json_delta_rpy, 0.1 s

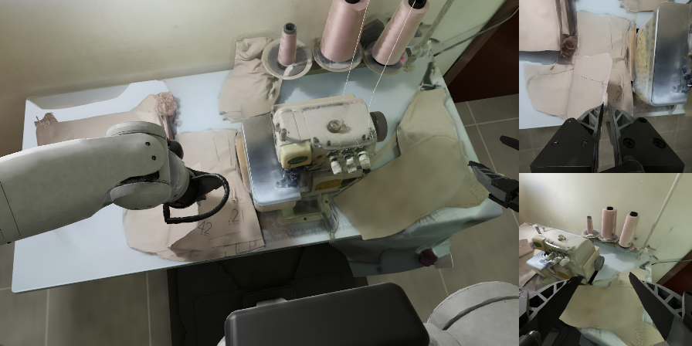R 259 -401 282, 76 30 -57, 38 -92 3, 82. L 301 134 149, 6 -13 -99, 0 -99 13, 9. Camera 116 32 801, 31 -5 -95, -16 -99 0

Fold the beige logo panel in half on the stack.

{"left": {"position": {"x": -0.6, "y": -4.3, "z": -3.6}, "rotation": {"roll": -0.7, "pitch": 0.0, "yaw": 0.3}, "grip": 0.00}}
